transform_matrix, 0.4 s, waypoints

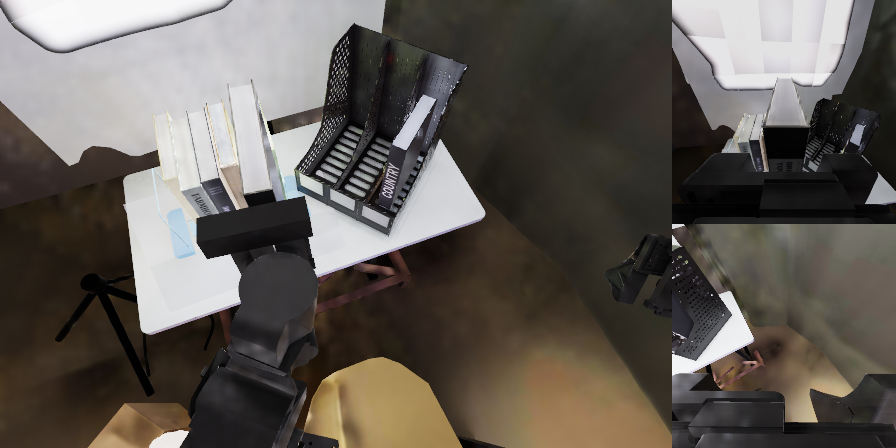R 337 -247 219, 75 -1 -66, -1 -100 0, 73. L 285 290 327, 90 40 -19, 41 -91 1, 27. Camera 93 168 744, 44 8 -90, 19 -98 0
right matrix: 0.662 -0.008 0.749 0.337 -0.005 -1.000 -0.005 -0.247 0.749 -0.001 -0.662 0.219; gripper: 0.073
left matrix: 0.167 0.405 0.899 0.285 0.084 -0.914 0.396 0.290 0.982 0.009 -0.187 0.327; gripper: 0.027

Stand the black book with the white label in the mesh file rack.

right matrix: 0.663 -0.007 0.748 0.337 -0.005 -1.000 -0.005 -0.247 0.748 0.000 -0.663 0.219
left matrix: 0.192 -0.012 0.981 0.373 -0.011 -1.000 -0.010 0.251 0.981 -0.009 -0.192 0.305; gripper: 0.000
